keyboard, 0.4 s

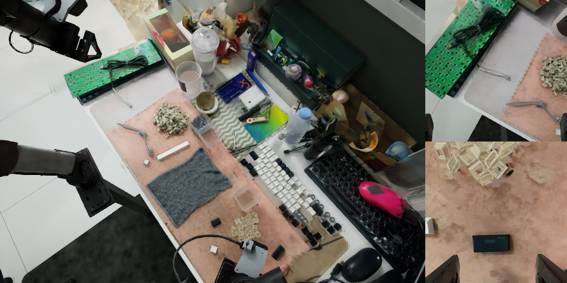R 68 729 -67, 8 96 26, 92 4 -39, 58. L -324 487 441, 16 91 39, 92 1 -39, 98. Camera 785, 0 93 37, 100 0 0

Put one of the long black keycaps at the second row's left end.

-
